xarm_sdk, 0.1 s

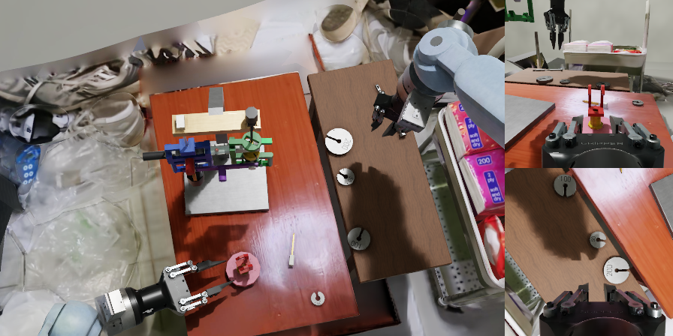R 532 -297 114, 0 18 -98, 50 85 15, 22. L 309 33 53, 25 -93 -26, -97 -26 0, 40. Camera 108 6 1352, 30 -4 -95, -13 -99 0
right.set_servo_cartesian([532.3, -297.5, 113.9, 171.2, -5.0, 150.3])
right.set_gripper_position(178)
left.set_servo_cartesian([308.7, 32.8, 53.3, -179.2, -75.0, -76.0])
left.set_gripper_position(326)

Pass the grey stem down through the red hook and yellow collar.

right.set_servo_cartesian([540.3, -308.7, 109.1, 171.9, -1.2, 158.9])
right.set_gripper_position(183)
left.set_servo_cartesian([308.7, 32.8, 53.3, -179.4, -75.0, -75.8])
left.set_gripper_position(333)
